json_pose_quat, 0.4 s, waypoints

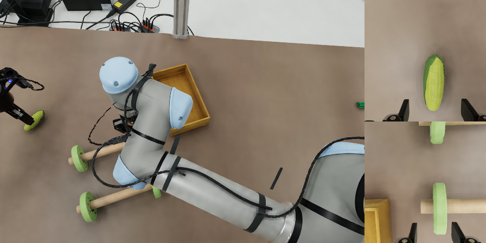R 494 85 127, 0 -1 -100, -35 94 -1, 46. L 536 505 67, 0 0 -100, -47 -88 0, 67. Camera 227 -29 834, 39 -2 -92, 4 -100 4
{"right": {"position": [0.494, 0.085, 0.127], "rotation": [0.002, 0.180, -0.984, 0.005], "gripper": 0.046}, "left": {"position": [0.536, 0.505, 0.067], "rotation": [0.002, -0.970, 0.242, 0.000], "gripper": 0.067}}

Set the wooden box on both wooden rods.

{"right": {"position": [0.500, 0.083, 0.136], "rotation": [0.001, 0.180, -0.984, 0.002], "gripper": 0.045}, "left": {"position": [0.536, 0.506, 0.066], "rotation": [0.002, -0.970, 0.242, 0.002], "gripper": 0.068}}
